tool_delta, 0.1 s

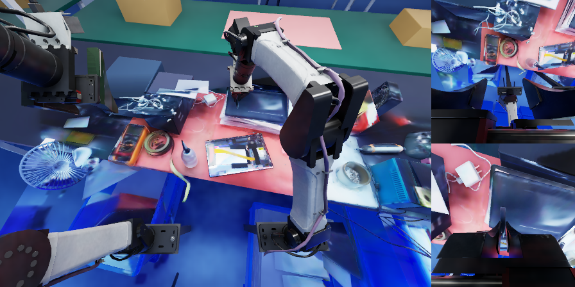R 82 421 437, -4 92 40, 100 2 4, 10. L -275 242 225, 0 89 46, 100 -1 2, 87. Camera 542, -1 88 48, 100 1 0

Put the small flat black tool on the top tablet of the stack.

R503503523496506503490
